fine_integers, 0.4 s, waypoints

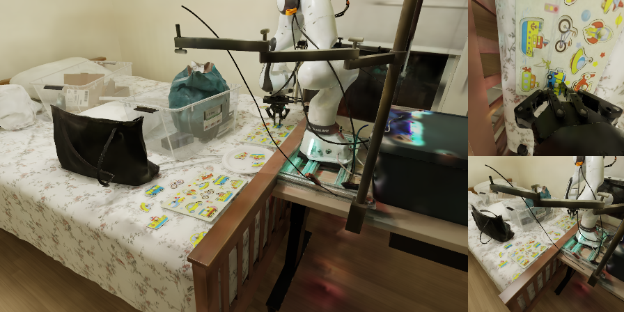R 303 -331 31, -5 -1 -100, 99 15 -5, 27. Camera -228 1201 718, 41 -77 -49, -88 -47 0
30312,-33063,3064,-20323,-23564,671,2687

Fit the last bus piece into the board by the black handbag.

30713,-31652,6155,-20265,-23665,673,2785
